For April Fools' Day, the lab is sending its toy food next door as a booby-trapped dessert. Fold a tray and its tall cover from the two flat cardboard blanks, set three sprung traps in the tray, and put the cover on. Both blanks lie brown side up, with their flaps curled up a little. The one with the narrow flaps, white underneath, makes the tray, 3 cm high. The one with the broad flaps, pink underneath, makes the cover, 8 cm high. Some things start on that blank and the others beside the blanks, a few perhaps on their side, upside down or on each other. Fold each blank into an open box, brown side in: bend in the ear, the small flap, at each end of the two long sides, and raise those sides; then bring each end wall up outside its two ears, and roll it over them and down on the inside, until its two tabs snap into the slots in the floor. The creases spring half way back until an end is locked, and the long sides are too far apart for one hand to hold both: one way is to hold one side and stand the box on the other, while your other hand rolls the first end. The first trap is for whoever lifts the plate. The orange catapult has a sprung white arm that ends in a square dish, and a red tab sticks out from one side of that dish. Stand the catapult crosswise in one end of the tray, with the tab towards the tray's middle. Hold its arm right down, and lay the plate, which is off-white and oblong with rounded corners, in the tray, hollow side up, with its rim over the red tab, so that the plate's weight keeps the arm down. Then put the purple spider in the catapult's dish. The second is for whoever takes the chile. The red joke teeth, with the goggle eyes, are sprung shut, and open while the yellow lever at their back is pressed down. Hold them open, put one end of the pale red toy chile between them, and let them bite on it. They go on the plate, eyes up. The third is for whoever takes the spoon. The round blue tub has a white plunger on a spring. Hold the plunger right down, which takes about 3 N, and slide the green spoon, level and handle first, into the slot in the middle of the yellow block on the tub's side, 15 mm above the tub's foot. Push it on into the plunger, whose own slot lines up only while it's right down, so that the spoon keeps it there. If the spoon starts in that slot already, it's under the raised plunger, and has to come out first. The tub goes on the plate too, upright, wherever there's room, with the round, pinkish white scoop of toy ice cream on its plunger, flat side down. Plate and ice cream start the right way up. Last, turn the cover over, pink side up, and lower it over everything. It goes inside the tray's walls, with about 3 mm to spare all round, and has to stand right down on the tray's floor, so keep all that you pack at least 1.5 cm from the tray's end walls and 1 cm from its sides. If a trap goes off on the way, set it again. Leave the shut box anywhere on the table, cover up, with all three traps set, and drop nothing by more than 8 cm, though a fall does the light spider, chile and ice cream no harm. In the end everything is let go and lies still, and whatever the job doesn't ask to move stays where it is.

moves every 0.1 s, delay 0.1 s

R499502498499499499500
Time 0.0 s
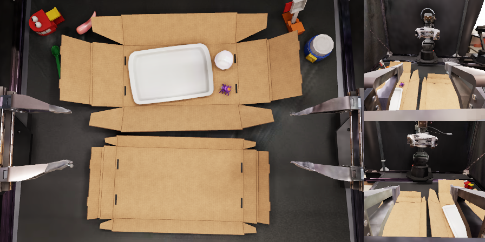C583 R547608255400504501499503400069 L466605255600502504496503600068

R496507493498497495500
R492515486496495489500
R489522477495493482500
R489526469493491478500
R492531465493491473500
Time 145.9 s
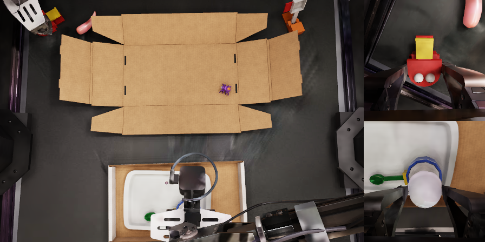C583 R510664214500600500400500499045 L416678333500600500446500584050

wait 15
R500504501
R500509500
R500511500
R502514501
R504511502
R504512502
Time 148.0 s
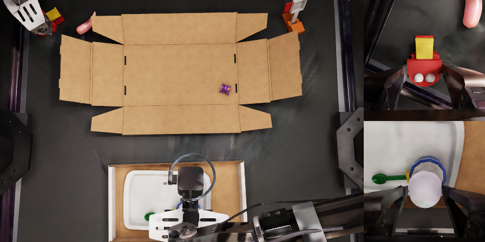C583 R509666213498600500400498499045 L416678333500600500446500584050

R505513502
R505515501
R505513502
R504510502
R505508502
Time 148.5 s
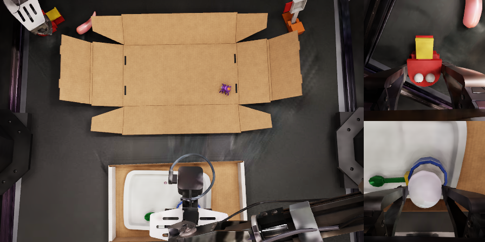C583 R509668213498600500400498499045 L416678333500600500446500584050

R505507502
R504506502
R504506502
R503505502
R502503502
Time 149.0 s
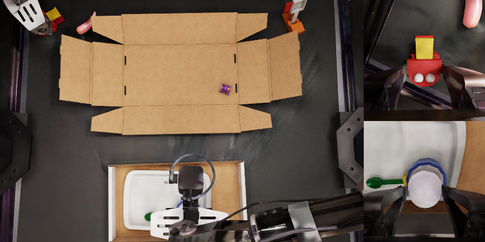C583 R509670214499600500400499499045 L416678333500600500446500584050

R502501501
R501501500
hold
hold
hold
R500500500500500500514 L500485500
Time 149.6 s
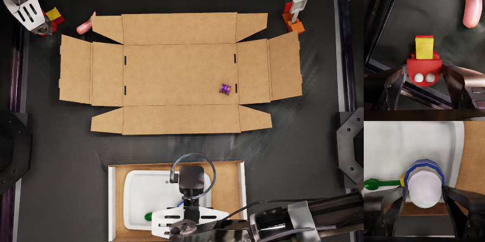C583 R510670214500600500400500499045 L416678333500600500446500584050

R499499501500500500514 L500470500
R499500501500500500512 L500464501501501500490
L501460504501503500490
L502458504501504500490
L502454503502504499490
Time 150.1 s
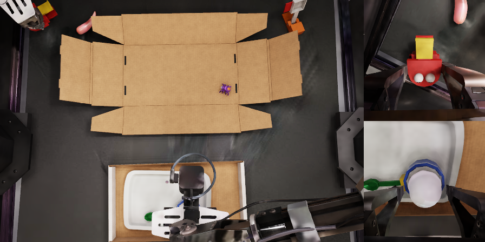C583 R510670214500600500400500499057 L415667333500600498447501585050

L502468503502503499490
R499485500 L506461497502505499490
R500472500 L511452489501507500490
R503469509500496502500 L519455480501507500490
R506470517500493504500 L524470473501507500490
